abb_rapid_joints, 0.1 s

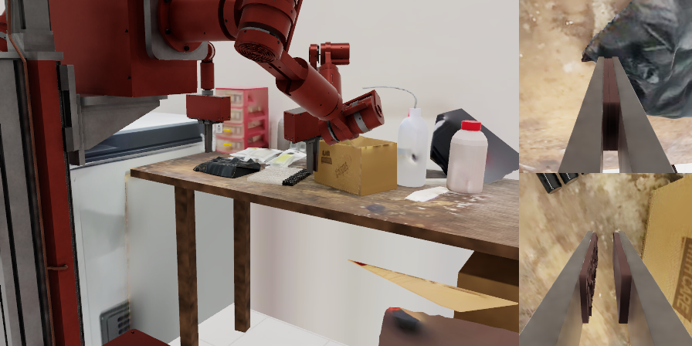R joints 153 -86 -117 -72 31 117 -44, 466 -209 56, 16 7 -98, 95 -29 13, 9. L joints -144 -95 146 -68 -42 105 -49, 486 182 64, -1 0 -100, -13 -99 0, 0. Camera -650 -827 335, 79 56 -23, 58 -81 0
T_ROB_R: MoveAbsJ [153.5,-85.8,-116.8,-71.6,31.2,117.0,-43.8], vmax, fine, tool0;
T_ROB_R: g_MoveTo 9.3;
T_ROB_L: MoveAbsJ [-144.5,-95.5,146.1,-68.3,-41.9,104.8,-48.9], vmax, fine, tool0;
T_ROB_L: g_MoveTo 0.0;

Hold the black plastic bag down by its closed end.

T_ROB_R: MoveAbsJ [156.0,-90.2,-119.1,-66.3,28.4,113.5,-53.9], vmax, fine, tool0;
T_ROB_R: g_MoveTo 8.6;
